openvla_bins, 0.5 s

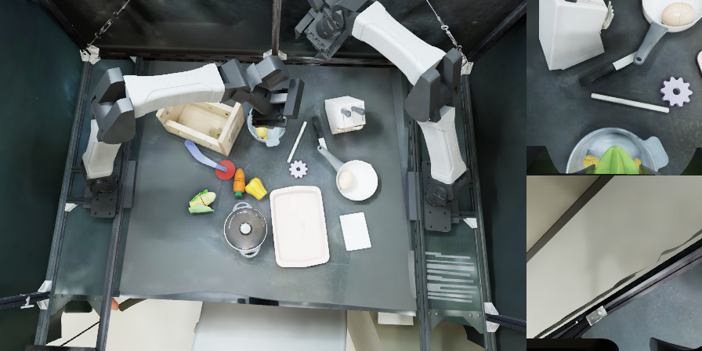R 126 -369 964, -10 -22 97, 75 63 22, 72. L 23 -158 943, 53 26 80, -21 96 -17, 45. Camera 983, 0 -23 -97

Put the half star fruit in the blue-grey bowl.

128 128 128 128 128 128 247 128 129 132 128 127 128 135
